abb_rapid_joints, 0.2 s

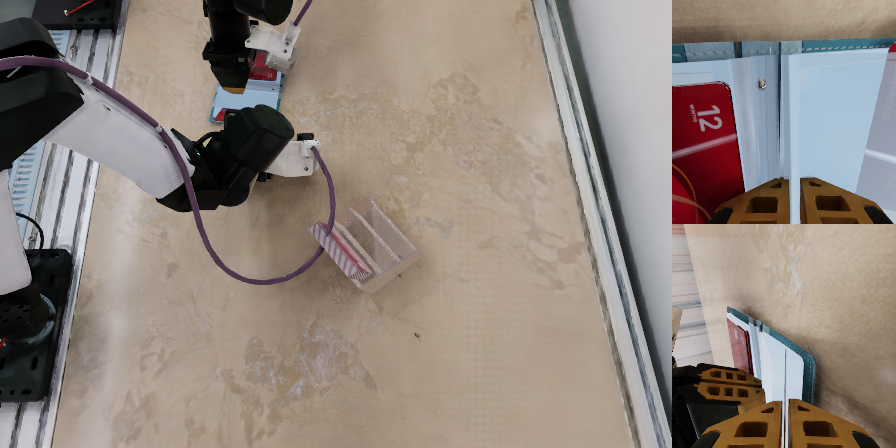R joints 29 109 40 24 -42 57, 288 -14 33, 14 84 -52, -10 -51 -85, 0. L joints -37 104 59 -36 13 -32, 247 74 15, -2 -26 -96, -11 -96 27, 0. Camera 382 -537 753, 2 44 -90, 100 -3 1
T_ROB_R: MoveAbsJ [29.3,108.9,40.5,24.4,-42.2,57.4], vmax, fine, tool0;
T_ROB_R: g_MoveTo 0.3;
T_ROB_L: MoveAbsJ [-36.7,104.3,59.0,-36.0,13.3,-32.5], vmax, fine, tool0;
T_ROB_L: g_MoveTo 0.0;

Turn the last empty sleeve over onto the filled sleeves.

T_ROB_R: MoveAbsJ [29.6,108.7,40.2,24.6,-43.0,56.7], vmax, fine, tool0;
T_ROB_R: g_MoveTo 0.0;
T_ROB_L: MoveAbsJ [-36.6,104.8,58.7,-36.6,13.3,-32.5], vmax, fine, tool0;
